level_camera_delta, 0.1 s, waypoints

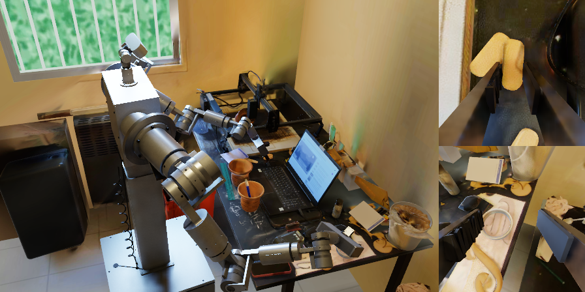R 539 1212 1084, 63 62 47, 60 0 -80, 60. L 276 1341 1849, 45 88 13, 27 0 -96, 22. Camera 1356, 0 56 83, 100 0 0

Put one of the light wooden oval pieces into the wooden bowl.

R500500500499498500501 L473450483500500500497
